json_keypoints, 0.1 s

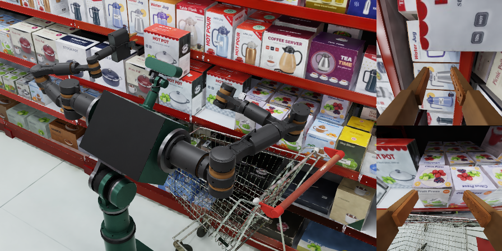R 696 -139 228, 87 9 -48, 10 -100 0, 56. L 622 481 421, 100 0 7, 7 1 -100, 26. Base. Head 0 30. Camera -734 -980 1237, 64 52 -56, 64 -77 0
{"right": {"points": [591.4, -149.3, 285.5, 692.6, -101.1, 228.3, 700.0, -176.5, 228.1]}, "left": {"points": [502.4, 481.3, 412.3, 623.8, 481.2, 397.9, 620.5, 480.7, 443.8]}, "base": [0.0, 0.0, 0.000], "head": [0.000, 0.521]}

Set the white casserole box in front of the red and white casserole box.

{"right": {"points": [591.6, -147.7, 285.7, 692.5, -99.0, 228.2, 700.7, -174.7, 229.0]}, "left": {"points": [502.5, 481.2, 412.0, 623.8, 481.1, 398.6, 620.5, 480.6, 442.9]}}
